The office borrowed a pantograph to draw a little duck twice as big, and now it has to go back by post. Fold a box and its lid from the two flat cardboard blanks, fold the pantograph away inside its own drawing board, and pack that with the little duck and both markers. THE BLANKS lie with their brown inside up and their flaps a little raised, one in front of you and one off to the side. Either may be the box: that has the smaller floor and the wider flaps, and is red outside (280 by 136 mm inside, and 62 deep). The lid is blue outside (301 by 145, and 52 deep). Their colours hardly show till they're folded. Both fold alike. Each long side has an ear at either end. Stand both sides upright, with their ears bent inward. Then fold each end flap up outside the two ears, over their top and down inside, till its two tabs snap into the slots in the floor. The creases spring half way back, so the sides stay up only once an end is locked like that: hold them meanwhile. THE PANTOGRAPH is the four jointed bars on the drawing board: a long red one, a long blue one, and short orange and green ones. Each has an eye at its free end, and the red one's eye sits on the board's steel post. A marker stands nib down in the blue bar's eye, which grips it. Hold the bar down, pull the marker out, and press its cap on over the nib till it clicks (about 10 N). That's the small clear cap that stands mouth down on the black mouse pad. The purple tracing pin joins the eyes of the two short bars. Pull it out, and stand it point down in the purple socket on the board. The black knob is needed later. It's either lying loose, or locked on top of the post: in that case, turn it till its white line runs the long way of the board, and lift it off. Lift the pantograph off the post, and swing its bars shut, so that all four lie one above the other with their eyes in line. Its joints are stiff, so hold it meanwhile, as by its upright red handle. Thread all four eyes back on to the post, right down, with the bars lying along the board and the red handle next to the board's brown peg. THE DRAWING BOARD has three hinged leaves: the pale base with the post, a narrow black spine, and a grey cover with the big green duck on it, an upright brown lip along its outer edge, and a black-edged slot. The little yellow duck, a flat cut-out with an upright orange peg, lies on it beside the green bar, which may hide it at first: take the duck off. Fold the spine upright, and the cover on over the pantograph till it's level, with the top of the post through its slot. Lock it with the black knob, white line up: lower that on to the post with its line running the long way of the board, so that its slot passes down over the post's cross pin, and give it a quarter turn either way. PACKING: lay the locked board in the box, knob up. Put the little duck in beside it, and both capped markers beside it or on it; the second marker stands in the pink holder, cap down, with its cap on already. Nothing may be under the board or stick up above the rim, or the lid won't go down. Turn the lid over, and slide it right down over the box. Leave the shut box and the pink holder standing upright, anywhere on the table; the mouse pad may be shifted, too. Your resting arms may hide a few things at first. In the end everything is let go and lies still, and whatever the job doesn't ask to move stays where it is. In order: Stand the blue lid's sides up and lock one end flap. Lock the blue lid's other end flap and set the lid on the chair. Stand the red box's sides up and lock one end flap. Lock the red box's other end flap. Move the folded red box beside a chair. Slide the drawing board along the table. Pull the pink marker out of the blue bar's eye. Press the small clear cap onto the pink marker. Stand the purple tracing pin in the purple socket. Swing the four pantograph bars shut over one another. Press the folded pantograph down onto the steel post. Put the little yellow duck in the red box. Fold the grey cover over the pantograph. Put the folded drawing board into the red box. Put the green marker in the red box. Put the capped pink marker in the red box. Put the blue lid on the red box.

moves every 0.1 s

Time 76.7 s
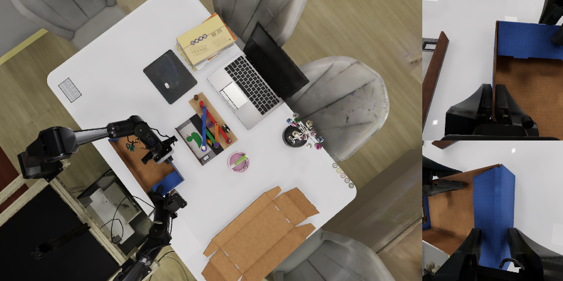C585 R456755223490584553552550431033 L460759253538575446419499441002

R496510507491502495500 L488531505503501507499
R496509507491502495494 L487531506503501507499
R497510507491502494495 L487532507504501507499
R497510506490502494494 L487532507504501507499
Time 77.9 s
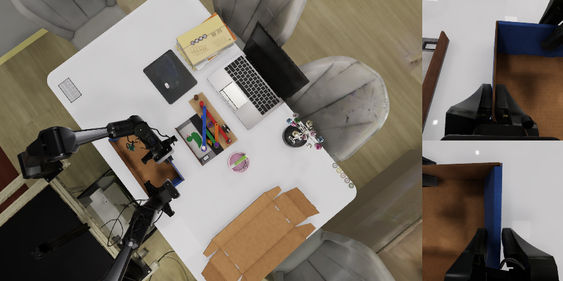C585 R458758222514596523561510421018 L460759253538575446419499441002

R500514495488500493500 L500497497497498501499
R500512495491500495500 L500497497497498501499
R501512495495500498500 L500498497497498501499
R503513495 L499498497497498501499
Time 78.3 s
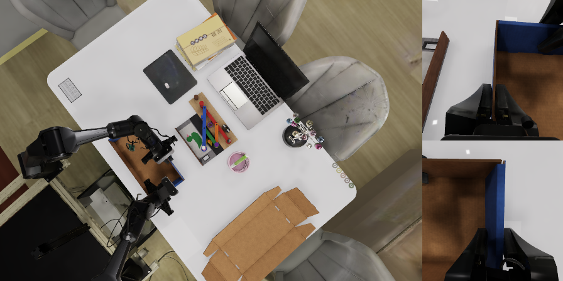C585 R458759222520597516561501421018 L461759253538575446419499441002

R504515494 L499498497497498501499
R503515495 L499498497498498501499
R503513494499500501493 L499498497
R502511493499500501493 L499498497
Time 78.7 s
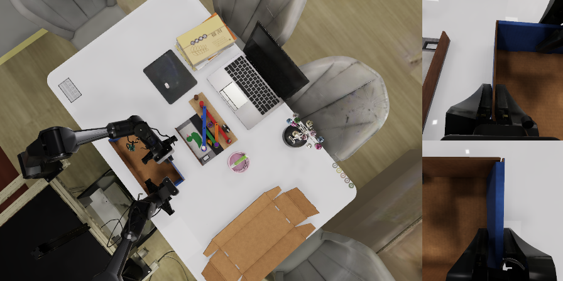C585 R459760222520597516561501421015 L461759253539575447420499440002

R502510494498500501485 L499498497
R501510494498499501486 L498498497
R500509496499499501493 L498498497
R499509496499499501493 L498498497
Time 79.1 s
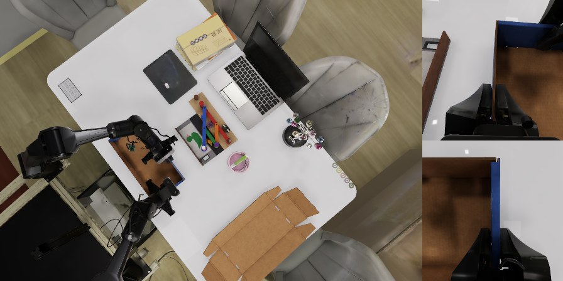C585 R459760221520597516560501420009 L461759253539575447420499440002

R499509496498499501493 L498498497
R499509496 L498498497
R499509496 L498498497
R499509496 L498498497
R499509496 L499498497
R499509497 L499498497
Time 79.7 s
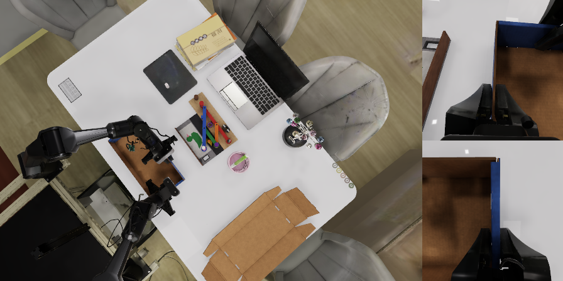C585 R459760221520597516561500421009 L461759253539575447420499440002

R499508497 L499498498
R499508497 L499498498
R499508497 L499498498
R499508497 L499498498
R499508497 L499499498
R499508497 L499499498
R499508497 L499499497
R499508497 L499499498
R499508497 L499498498
R499508497 L499499498
R499508497499499501528 L499499498
R499508497499499501528 L500499498
R496492496499500500520 L500499499
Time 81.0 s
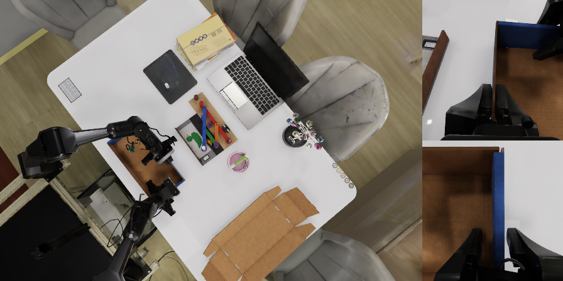C585 R459762220520597514562499422033 L460759252539574445422495438002

R495473497 L501499502502502498499
R493465496 L501499503503502498499
R495469499 L502500504504503497499
R496471500 L501500505504503497499
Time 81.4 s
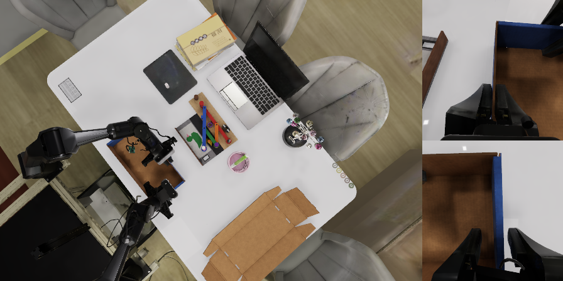C585 R458756218520597513561498421035 L461759251538574444423493437002

R497473500 L501500506505503497499
R497473500 L501501507505503497499
R497475500503501500500 L501501507505503497499
R497477500 L502501507505504496499
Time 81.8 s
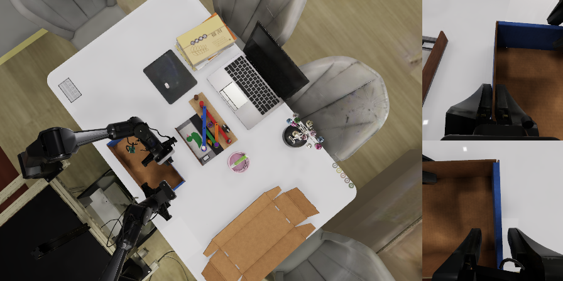C585 R457751218520597513561499421035 L461759251538574444423493437002

R497479500 L502501507505504496499
R497480500 L502501507505504496499
R497481501 L502501508505504496499
R498481501 L502501507505504496499
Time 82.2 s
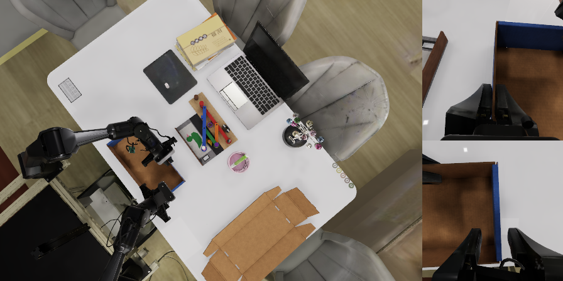C585 R457748218520597514561499421035 L461759251538574444422493437002

R498483501 L502501507505503497499
R498486501 L501501507504503497499
R499488501 L502501507504502497499
R499490502 L502501507504503497499
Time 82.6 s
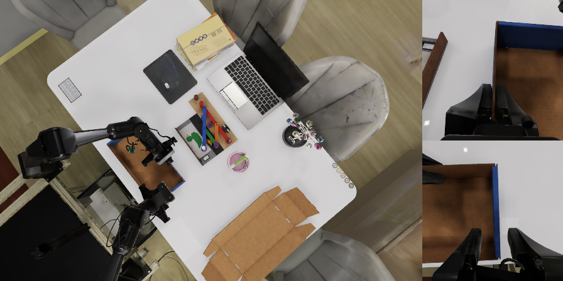C585 R457747217520597514561499421035 L461759251538574444422494438002

R499490502 L501501507504502498499
R499489502 L501501507504502497499
R499490502 L501501507504502497499
R499490502 L501501507504503497499
R499490502 L501501507504502498499
R499490502 L501501507504502498499
R499490502 L501501507504502498499
R499491501 L501501507504503497499
R500495501 L501501507504502497499
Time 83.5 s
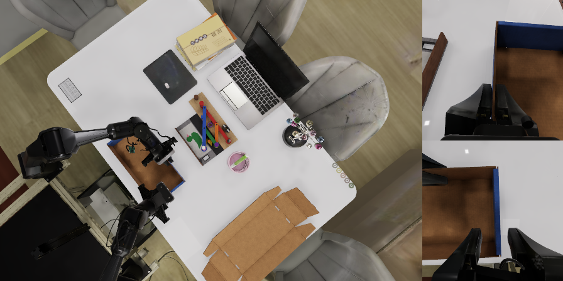C585 R456745218520597515561500420035 L461759251539574444422494438002

R500498500 L501501507504503497499
L501501507504502498499
L501501507504502498499
R500486500 L497498514504502498499
R500474499 L493495521505502498499
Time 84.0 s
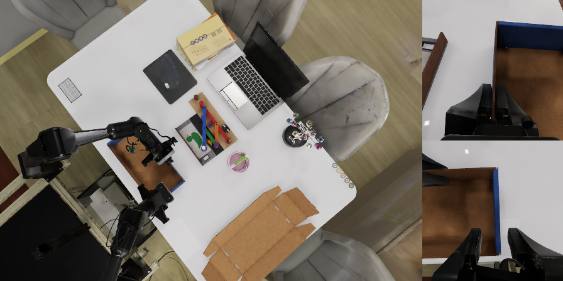C585 R456742218520597515560500420035 L460758251538574444422494438002

R500477499 L485492532505498498499
R500487499 L479491542505493498499
R500497499 L481494538505493498499
R502497496500502500500 L481497539505491498499
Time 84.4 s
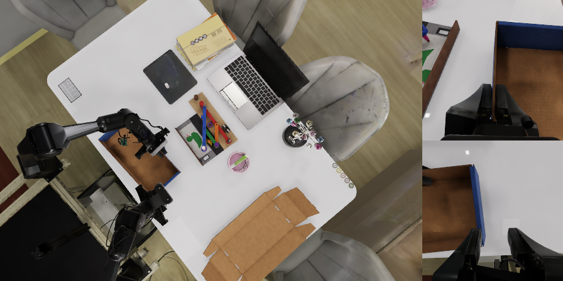C585 R456738218520597515560500420035 L454755260542574448427493432002

R505494492500504501500 L480499541505488498499
R506493491500505502500 L480500538505488498499
R509492484501509504500 L479500540505488499499
R513490478501512505500 L477501542505488499499
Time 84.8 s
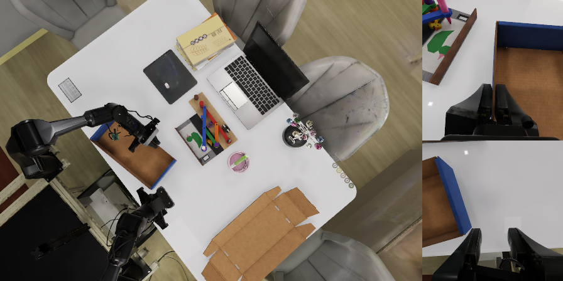C585 R458735215518597515555503417035 L447754270549575455438493422002

R514489474501513506500 L476501542504488499499
R514496470500514507500 L475502543504488499499
R514502468501514507500 L474503544505489500499
R514506468501513507500 L474504543505490500499
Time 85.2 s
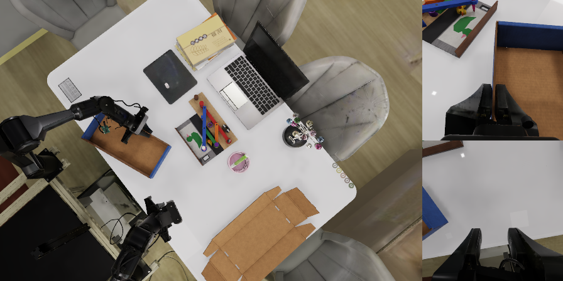C585 R463732206515598516541508409035 L440753282555575463451493413002

R515507468502513507500 L473505543505490500499
R516507470503514507500 L472505543504490500499
R515507472503513506500 L472505541504490501499
R515507472504514506500 L471505541504491501499
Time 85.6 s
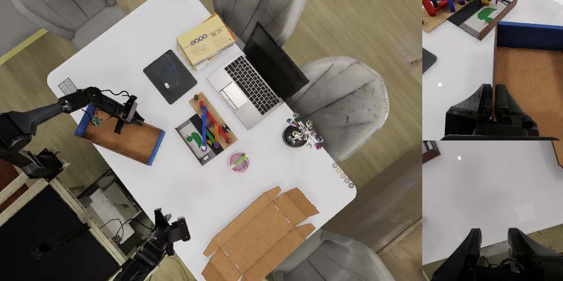C585 R468732195512598517527513405035 L432752293560575471463493407002

R516507472505514505500 L471506542504491501499
R516507474505514505500 L471507540504491501499
R516506475506514504500 L471507540504491502499
R517506474506514504500 L470507541504491502499
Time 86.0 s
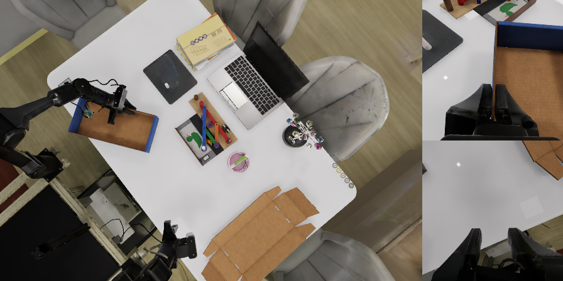C585 R473732186511597520511519402035 L424752305563575479476494403002

R516506475506514504500 L471507539504492502499
R516506475507514504500 L469508540504492502499
R516506475507514504500 L469509540503492502499
R516506476507514504500 L470510539503493502499
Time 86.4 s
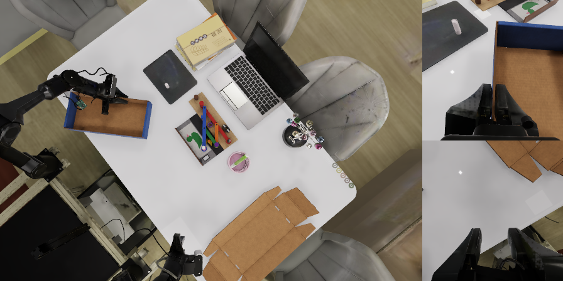C585 R478732176512596524495525403035 L416751317565575488489494401002

R517506476507514503500 L469510539503492503499
R517506476508515503500 L469511539503492503499
R516506477508514502500 L470513538502493503499
R516506477508514502500 L469514540502492503499
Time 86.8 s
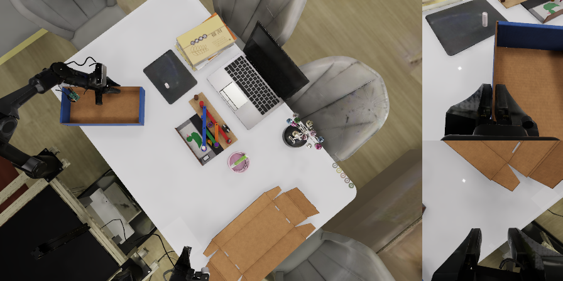C585 R483732167515595528480530407035 L408751328567575497501495400002

R517506477508515502500 L468514540502492503499
R518506477508515502500 L468513539502491504499
R518507477508515501500 L468513540502491504499
R519508476509515501500 L467513541503490504499
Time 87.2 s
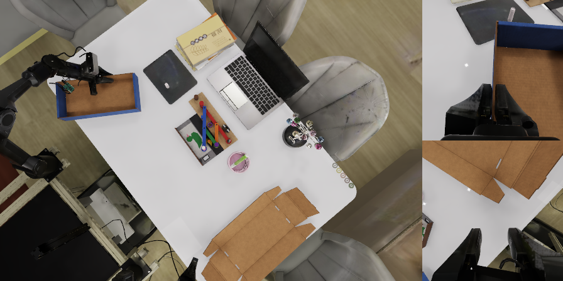C585 R488731158521593531467536413035 L401752340567574505513496401002

R519509477509515501500 L467513540503490504499
R519508477509516501500 L465514541503489504499
R520507476509516500500 L465514543503488504499
R520506476509516499500 L466514542503488504499
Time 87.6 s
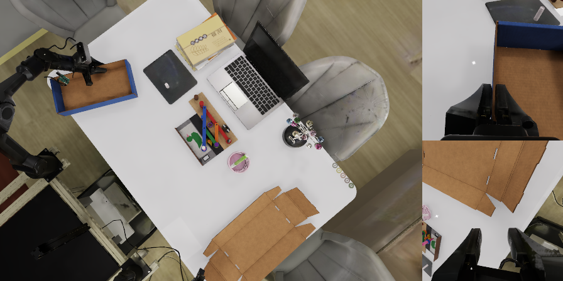C585 R493732149527591532455542421035 L392753351565574515527496404002

R520507476508516498500 L465514543503487505499
R520508475507516498500 L465513543504486505499
R518510476507515498500 L466513541504486505499
R518518475507517497500 L465513541504484505499
